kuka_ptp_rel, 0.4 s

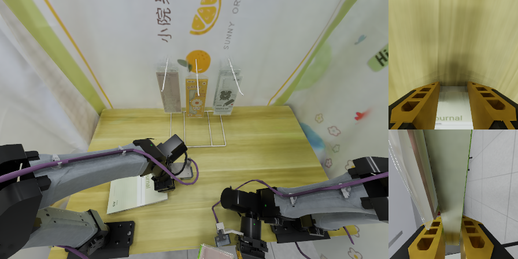R joints 77 90 19 10 -82 30, -114 -96 85, -95 29 -12, 11 -5 -99, 17. L joints -50 90 47 -41 4 33, 163 119 19, 2 -12 -99, -99 -12 0, 43. Camera -14 54 620, 56 -7 -83, -7 -100 3

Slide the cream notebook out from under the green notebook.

R: PTP_REL {A1 -4.55, A2 -0.51, A3 -0.31, A4 0.68, A5 0.39, A6 0.72}
R: GRIP(0.0)
L: PTP_REL {A1 7.57, A2 -6.63, A3 -5.72, A4 -2.15, A5 -0.09, A6 8.74}
L: GRIP(42.2)
